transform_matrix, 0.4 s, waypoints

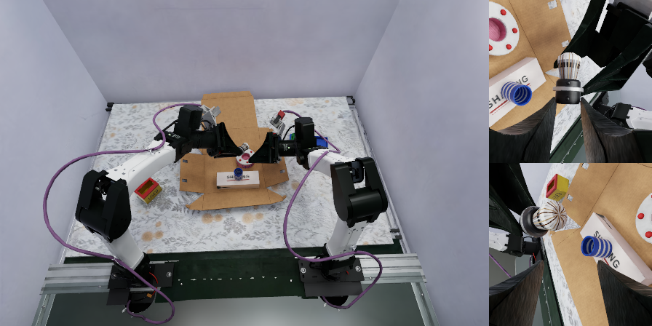R 350 -72 140, 18 95 -24, 47 -30 -83, 59. L 355 -8 180, 30 -81 -50, -24 -58 78, 26. Camera -144 -28 913, 53 -1 -85, -3 -100 -1
right matrix: 0.865 0.467 0.183 0.350 -0.042 -0.296 0.954 -0.072 0.499 -0.834 -0.236 0.140; gripper: 0.059
left matrix: 0.921 -0.244 0.303 0.355 0.113 -0.578 -0.808 -0.008 0.372 0.779 -0.505 0.180; gripper: 0.026

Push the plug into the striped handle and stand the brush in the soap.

right matrix: 0.966 -0.190 0.175 0.367 -0.225 -0.287 0.931 -0.082 -0.126 -0.939 -0.320 0.184; gripper: 0.060
left matrix: 0.851 -0.425 0.309 0.362 0.064 -0.501 -0.863 -0.016 0.521 0.754 -0.399 0.195; gripper: 0.000
